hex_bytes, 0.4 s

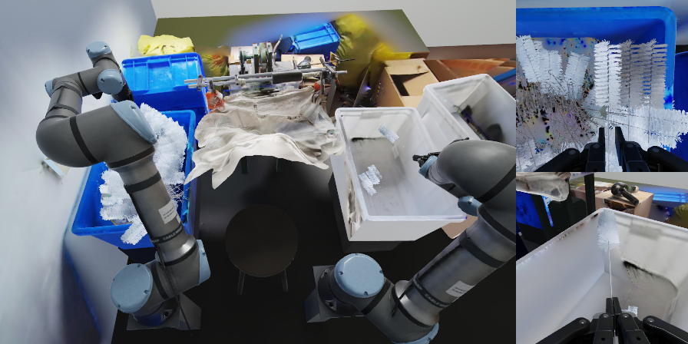R 626 908 665, -47 58 67, 82 0 58, 4. L -547 871 873, 0 100 0, -5 0 100, 15. Camera 994, -1 83 55, 100 1 0

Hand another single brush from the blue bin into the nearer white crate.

72F7FE8B97FF549804FF48028018DC800800800D3E
